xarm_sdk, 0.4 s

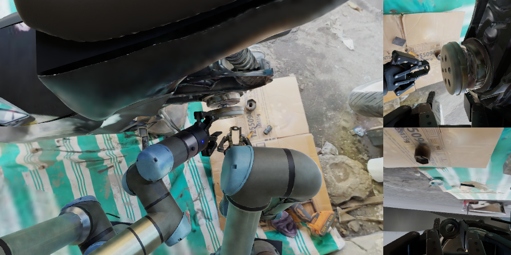R 477 -124 248, 96 2 -30, -4 100 -6, 31. L 448 -35 427, 50 -49 -71, 86 29 41, 44. Camera 270 24 1219, 20 2 -98, 11 -99 0
right.set_servo_cartesian([477.5, -124.4, 248.1, -168.0, 72.4, -166.5])
right.set_gripper_position(302)
left.set_servo_cartesian([448.3, -34.9, 426.9, 150.2, 34.6, 90.5])
left.set_gripper_position(429)

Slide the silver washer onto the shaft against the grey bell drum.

right.set_servo_cartesian([468.2, -115.3, 259.7, -182.9, 75.6, -180.9])
right.set_gripper_position(0)
left.set_servo_cartesian([448.2, -34.9, 426.9, 150.2, 34.6, 90.6])
left.set_gripper_position(425)
